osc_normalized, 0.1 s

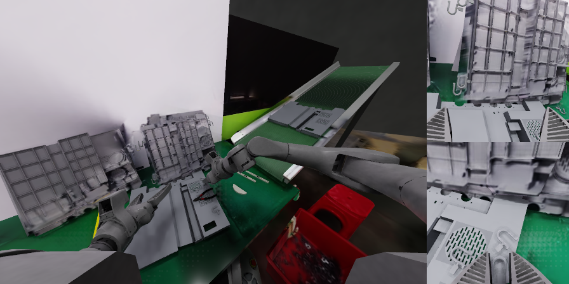R 358 57 76, 42 40 -81, 69 -73 0, 24. L 212 260 169, 92 0 -39, 14 -94 32, 119. Base. Camera -119 24 603, 87 -1 -50, 0 -100 2

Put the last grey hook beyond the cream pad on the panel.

[-0.003, 0.003, -0.023, 0.000, 0.000, 0.000, 0.66, 0.000, 0.000, 0.000, 0.000, 0.000, 0.000, -0.98, 0.000, 0.000, 0.000]
